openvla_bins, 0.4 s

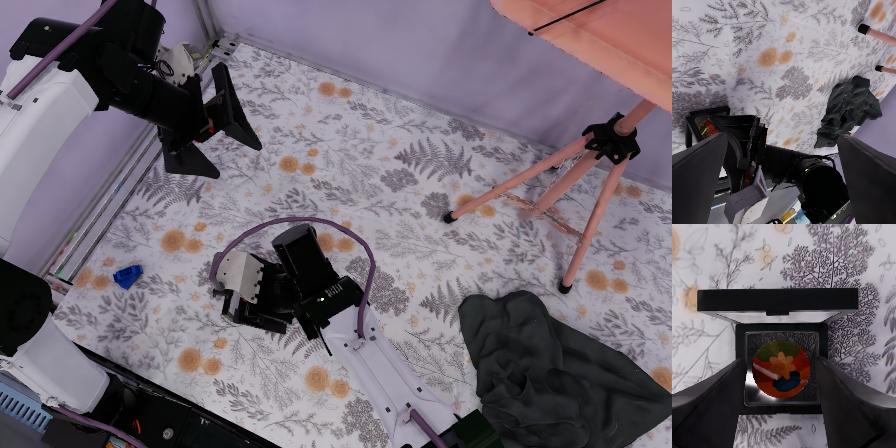R -136 134 735, -78 15 60, 12 -92 38, 54. L -155 -103 640, 54 18 82, 80 -39 -45, 83. Camera 760, 0 -38 -92

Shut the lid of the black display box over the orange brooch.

130 119 103 126 122 130 164 128 128 128 128 128 128 255
